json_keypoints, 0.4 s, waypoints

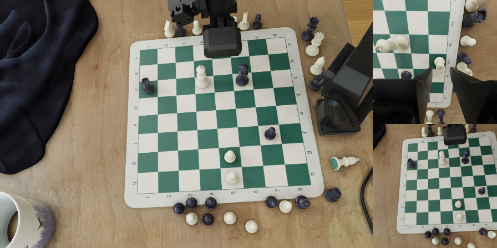R 203 -171 55, 0 0 -100, 2 -100 0, 29. Camera 221 204 563, 9 -35 -93, -99 1 -10
{"arm": {"points": [202.7, -171.1, 174.6, 202.3, -146.4, 54.6, 203.4, -195.4, 54.6]}}

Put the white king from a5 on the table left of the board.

{"arm": {"points": [202.6, -168.7, 156.4, 201.9, -144.7, 36.3, 203.1, -194.1, 36.6]}}
